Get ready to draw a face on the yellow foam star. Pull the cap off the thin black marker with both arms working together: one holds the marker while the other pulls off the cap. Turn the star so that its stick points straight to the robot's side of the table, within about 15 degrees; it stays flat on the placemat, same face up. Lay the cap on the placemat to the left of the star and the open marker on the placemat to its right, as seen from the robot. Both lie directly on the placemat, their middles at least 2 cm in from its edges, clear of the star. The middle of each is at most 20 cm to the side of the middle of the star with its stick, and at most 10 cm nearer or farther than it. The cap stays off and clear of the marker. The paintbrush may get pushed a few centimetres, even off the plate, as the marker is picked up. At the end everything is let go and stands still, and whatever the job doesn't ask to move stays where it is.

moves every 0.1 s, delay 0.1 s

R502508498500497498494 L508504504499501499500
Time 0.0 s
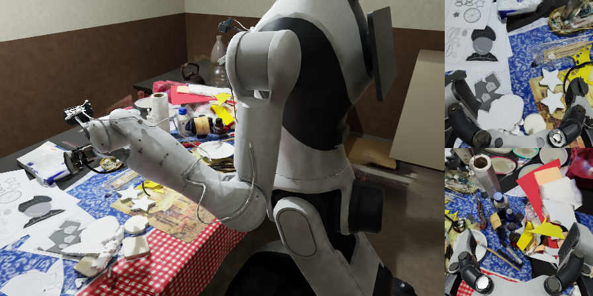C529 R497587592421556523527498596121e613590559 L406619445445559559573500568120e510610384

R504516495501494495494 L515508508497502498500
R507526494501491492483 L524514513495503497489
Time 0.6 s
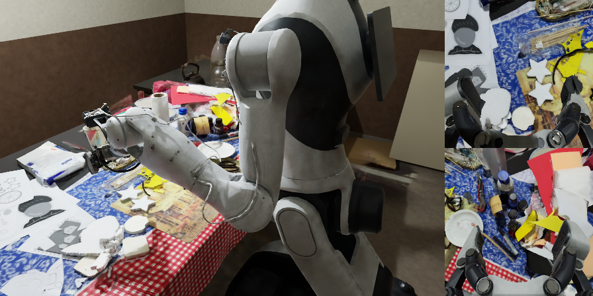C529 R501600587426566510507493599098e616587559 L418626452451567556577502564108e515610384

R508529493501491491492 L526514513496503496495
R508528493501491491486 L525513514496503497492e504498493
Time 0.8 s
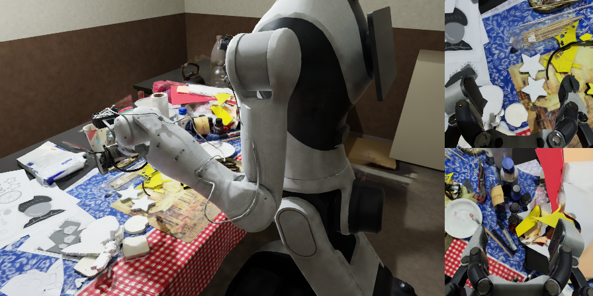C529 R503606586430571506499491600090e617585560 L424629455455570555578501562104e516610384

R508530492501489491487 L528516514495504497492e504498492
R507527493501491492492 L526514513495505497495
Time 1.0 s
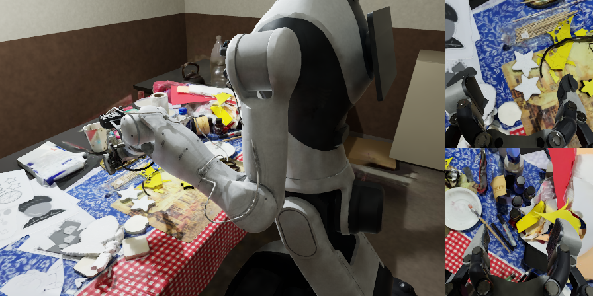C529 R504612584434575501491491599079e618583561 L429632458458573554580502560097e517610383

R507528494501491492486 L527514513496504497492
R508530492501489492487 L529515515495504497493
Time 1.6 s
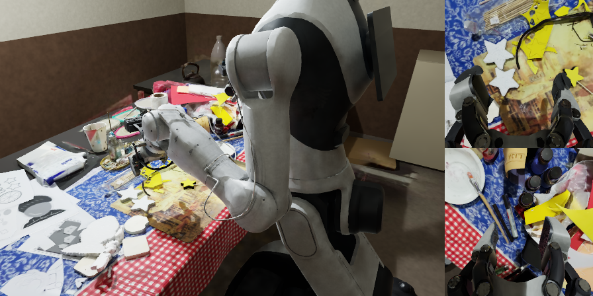C529 R509629579449585491468491594055e616580564 L444640466466580549584502555083e519610383

R507525495501491493485 L526513513496504497492
R508529493501489492487 L527515514495504496493
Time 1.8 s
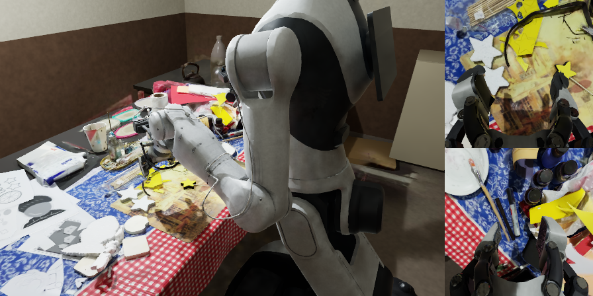C529 R510634578454588489461491592048e614581564 L448643469469582547585502552080e519610383

R507526494501491492492 L526514514496504496495
R505525493501491492486 L525513514496503497492e496501503
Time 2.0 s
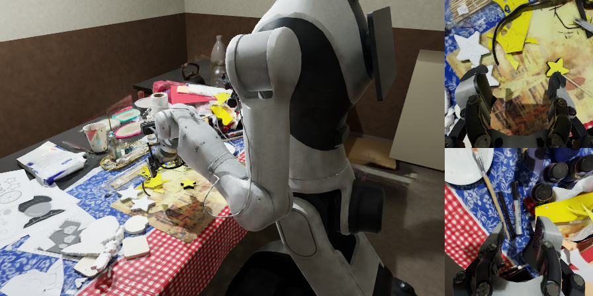C529 R512640577460591486455493589041e612582565 L454646472473585546587501550076e519611385

R505525493502490492487 L526514514496503497493e494501503
R506525493501491493492e490499506 L524513513496504498495
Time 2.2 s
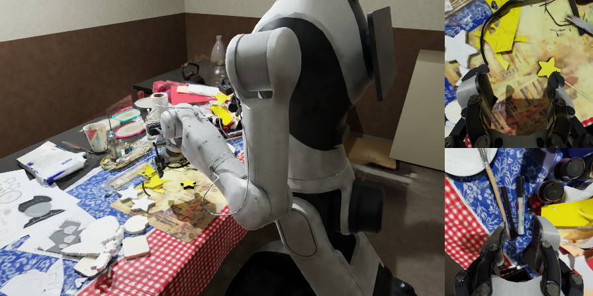C529 R514645575467593485448495585029e610583565 L459649475476587544588500548070e519611385

R503514497500495497500e496492507 L514507507497503499500
R504511500501496497487 L512505506498502498492
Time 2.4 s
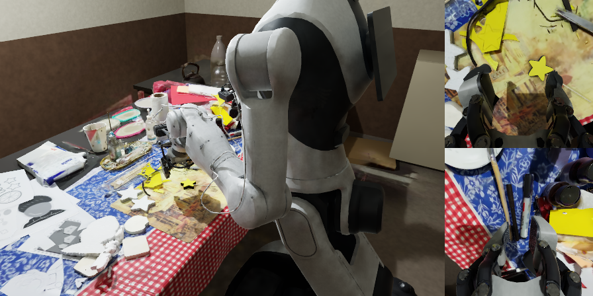C529 R514648574470594484444496583028e609583566 L462650476477588542589501546069e518611386

R503511498501496496487 L511506506498501498493
R503512496501496496492 L512507507498501498495e494500502
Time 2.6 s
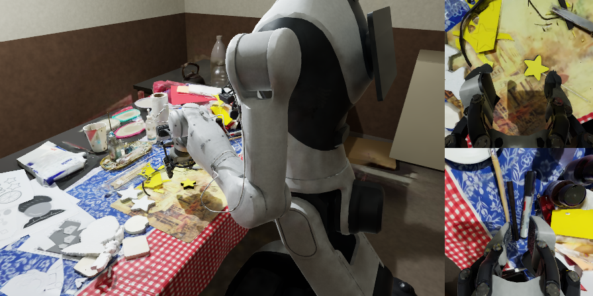C529 R515650574473595484442497581017e608583566 L464652477479589541589500546063e518611387

R502510498501496497500e495496505 L510505506498502499500e492500500
R502508499500497497500e496493506 L507504504
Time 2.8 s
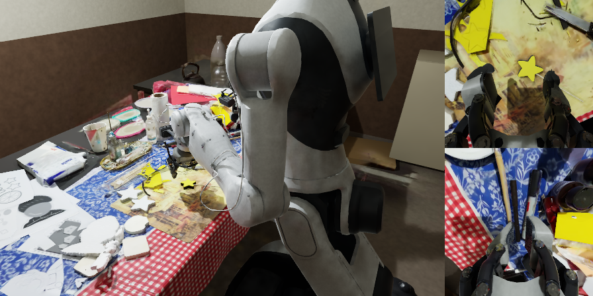C529 R515653573475595483439498579016e607583567 L466653479480589540589500545062e517612387

R503507501501497498500 L507504503
R502506500501498498500 L506504503499501499500
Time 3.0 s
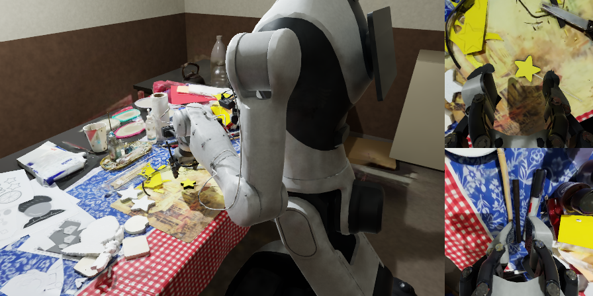C529 R516654573477596483437498578016e606582568 L467653479480589540590500544062e517612387

R502506499500498498500 L507504503e493500500
R501506498500498498500 L506503503499501499500e491499500
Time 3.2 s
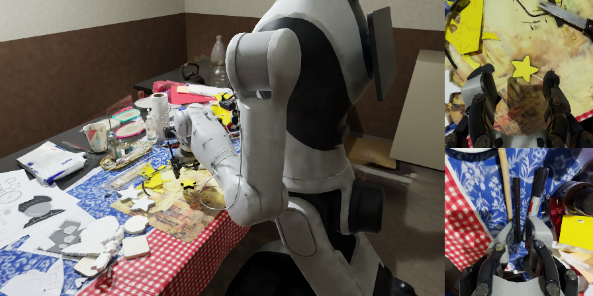C529 R516655573479596483436499577016e605583567 L469654480481590540590499544062e516612387

R501505499e497493505 L504502502
R501503499e499492505 L502501502
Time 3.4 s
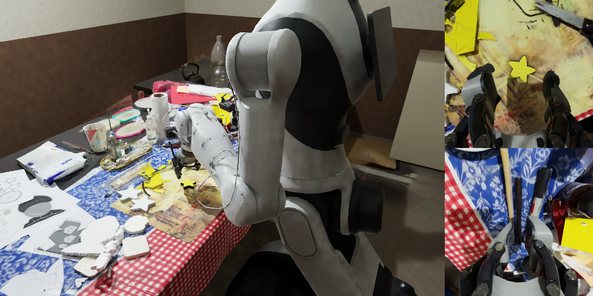C529 R516656572479596483436500577016e605582568 L469654480482590539590499543062e515611387

R502500503
hold
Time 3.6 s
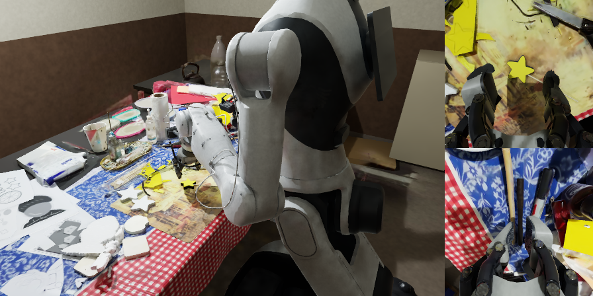C529 R517656572480596483436500576016e605581569 L469655481482590539590499543062e515611387

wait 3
R501508501 L500508500
R502516502 L500516499
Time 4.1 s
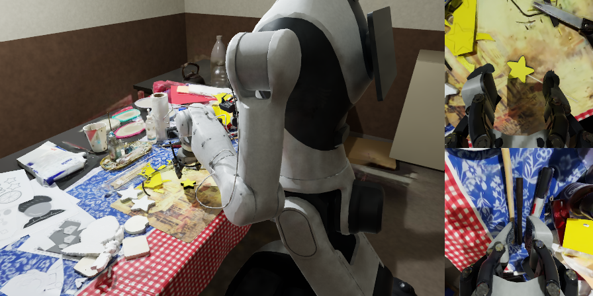C529 R517656573480597484436499577016e605581569 L469655481482590539590499543062e515611387

R503520501 L501521498
R504520500 L502521498
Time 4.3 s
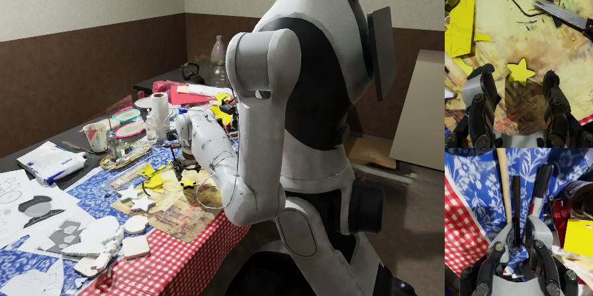C529 R517660574479597484436499577016e605582568 L469658481482590540590499543062e515611387

R503517500e498499501 L502518498
R504514499e498496503 L501515499e495499497
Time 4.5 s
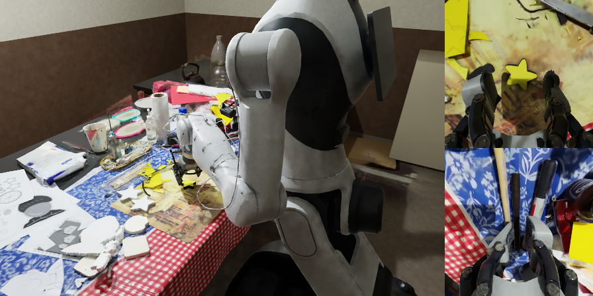C529 R518664573479596483436500577016e604583568 L469663481482590539590499543062e516611386

R506510504 L501512499e494499497
R507508506 L500508499
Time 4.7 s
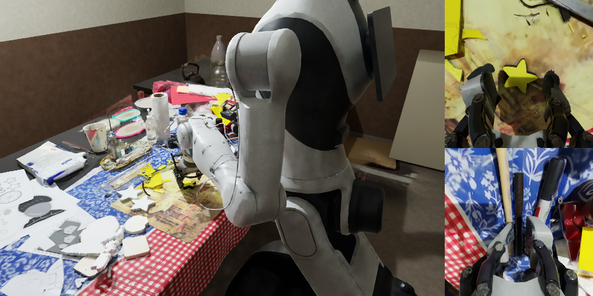C529 R518666574479596484436499577016e604583568 L470665481482590539590499543062e515611386

R506506504 L500504500
R506504503 L499502500
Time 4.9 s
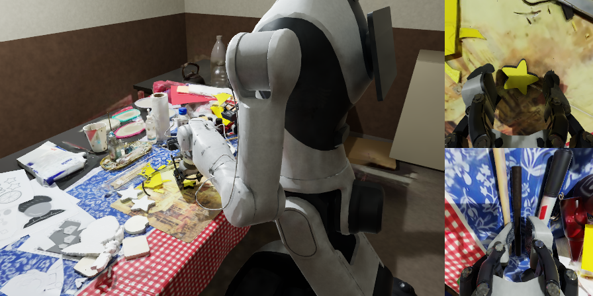C529 R519667575480597484436499577016e605582568 L470666480482590539590499543062e515611386

R506502503e502491505 L499502500
R507502504e502489505
